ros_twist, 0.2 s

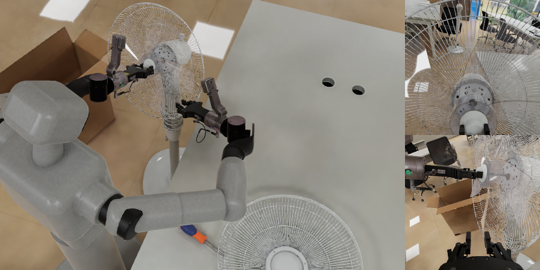R 517 0 182, 10 96 -28, 95 -17 -26, 22. L 560 202 204, 91 4 -42, 12 -98 18, 33. Camera -286 -682 1505, 46 34 -82, 59 -80 0

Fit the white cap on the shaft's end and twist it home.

right_twist: {linear: {x: 0.000, y: 0.000, z: 0.000}, angular: {x: 0.00, y: 0.00, z: 0.00}}
right_gripper: {position: 0.022}
left_twist: {linear: {x: -0.017, y: 0.000, z: 0.009}, angular: {x: 0.56, y: 0.05, z: -0.25}}
left_gripper: {position: 0.000}
